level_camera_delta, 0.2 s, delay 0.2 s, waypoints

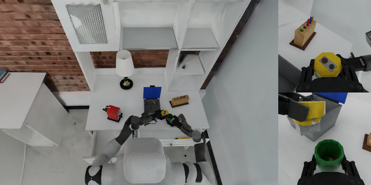R 260 1156 542, -59 36 72, 75 -8 65, 52. L 207 1061 540, 87 25 42, 49 -33 -81, 54. Camera 1195, 1 82 57, 100 -1 0

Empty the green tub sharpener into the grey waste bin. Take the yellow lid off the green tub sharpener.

R490458527514493485460 L470492506488491487460
